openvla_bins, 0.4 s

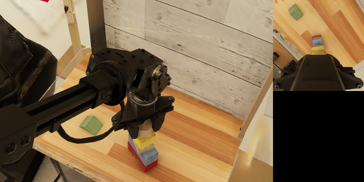R 11 58 581, 0 55 84, 92 -32 21, 27. Camera 636, 0 -56 -83

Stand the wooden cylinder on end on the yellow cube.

128 127 126 127 128 128 255
